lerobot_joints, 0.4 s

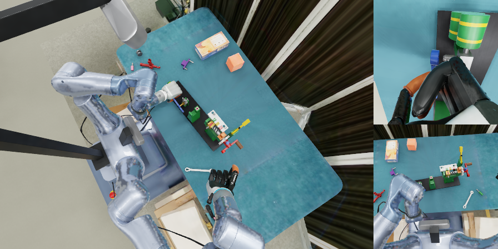R joints 19 -39 116 -92 120 106 -10, 341 -297 402, 96 6 -26, -25 -18 -95, 15, tips -34 96 110, -57 111 138, -43 77 79, -57 76 66, -73 78 56. L joints -123 -108 21 -111 133 -73 -177, 328 158 43, -5 -24 -97, 98 17 -9, 8, tips 11 98 112, 34 113 138, 30 83 80, 44 81 69, 59 84 56. Camera 197 -224 1051, 12 20 -97, 87 -50 0
{"right_j1.pos": 18.8, "right_j2.pos": -39.4, "right_j3.pos": 115.7, "right_j4.pos": -91.6, "right_j5.pos": 119.7, "right_j6.pos": 106.5, "right_j7.pos": -10.4, "right_grip.pos": 15, "right_thumb_x.pos": -34.0, "right_thumb_y.pos": 96.1, "right_thumb_z.pos": 109.9, "right_index_x.pos": -57.5, "right_index_y.pos": 110.8, "right_index_z.pos": 137.5, "right_middle_x.pos": -42.6, "right_middle_y.pos": 77.1, "right_middle_z.pos": 78.7, "right_ring_x.pos": -56.9, "right_ring_y.pos": 76.2, "right_ring_z.pos": 66.1, "right_little_x.pos": -72.6, "right_little_y.pos": 78.1, "right_little_z.pos": 56.4, "left_j1.pos": -122.8, "left_j2.pos": -108.1, "left_j3.pos": 21.0, "left_j4.pos": -110.8, "left_j5.pos": 133.3, "left_j6.pos": -73.5, "left_j7.pos": -176.5, "left_grip.pos": 8, "left_thumb_x.pos": 10.8, "left_thumb_y.pos": 97.9, "left_thumb_z.pos": 112.0, "left_index_x.pos": 34.4, "left_index_y.pos": 113.5, "left_index_z.pos": 138.2, "left_middle_x.pos": 30.0, "left_middle_y.pos": 83.4, "left_middle_z.pos": 79.7, "left_ring_x.pos": 44.4, "left_ring_y.pos": 81.4, "left_ring_z.pos": 69.3, "left_little_x.pos": 58.5, "left_little_y.pos": 84.3, "left_little_z.pos": 56.3}

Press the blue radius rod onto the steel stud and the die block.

{"right_j1.pos": 18.8, "right_j2.pos": -39.4, "right_j3.pos": 115.7, "right_j4.pos": -91.6, "right_j5.pos": 119.7, "right_j6.pos": 106.5, "right_j7.pos": -10.4, "right_grip.pos": 20, "right_thumb_x.pos": -33.8, "right_thumb_y.pos": 96.2, "right_thumb_z.pos": 109.6, "right_index_x.pos": -57.5, "right_index_y.pos": 110.7, "right_index_z.pos": 137.5, "right_middle_x.pos": -42.6, "right_middle_y.pos": 77.1, "right_middle_z.pos": 78.7, "right_ring_x.pos": -56.9, "right_ring_y.pos": 76.2, "right_ring_z.pos": 66.1, "right_little_x.pos": -72.5, "right_little_y.pos": 78.1, "right_little_z.pos": 56.4, "left_j1.pos": -122.4, "left_j2.pos": -107.8, "left_j3.pos": 21.6, "left_j4.pos": -110.6, "left_j5.pos": 134.0, "left_j6.pos": -73.1, "left_j7.pos": -176.6, "left_grip.pos": 0, "left_thumb_x.pos": 10.9, "left_thumb_y.pos": 97.8, "left_thumb_z.pos": 112.3, "left_index_x.pos": 34.4, "left_index_y.pos": 113.5, "left_index_z.pos": 138.2, "left_middle_x.pos": 30.0, "left_middle_y.pos": 83.5, "left_middle_z.pos": 79.7, "left_ring_x.pos": 44.4, "left_ring_y.pos": 81.4, "left_ring_z.pos": 69.2, "left_little_x.pos": 58.5, "left_little_y.pos": 84.3, "left_little_z.pos": 56.3}
